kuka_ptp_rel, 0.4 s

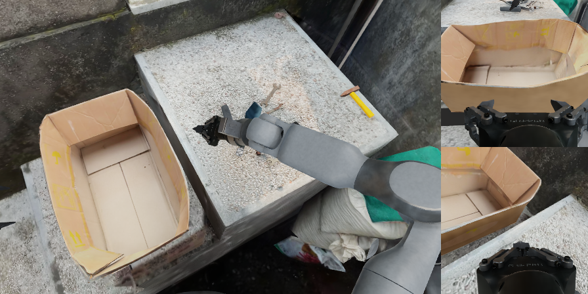R joints -140 -59 84 86 70 -8 -14, 641 2 297, 46 62 -64, 89 -25 39, 0. L joints 146 -8 -103 -73 -49 -3 85, 392 490 315, 31 -70 -64, -92 -39 -1, 101. Camera 145 -2 1103, 47 -9 -88, -5 -100 7

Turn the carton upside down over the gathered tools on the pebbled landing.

R: PTP_REL {A1 -0.74, A2 -6.73, A3 -1.84, A4 -10.79, A5 -13.20, A6 18.18, A7 -14.36}
L: PTP_REL {A1 6.56, A2 4.64, A3 11.21, A4 2.71, A5 -5.86, A6 -11.69, A7 -11.07}
L: GRIP(101.6)
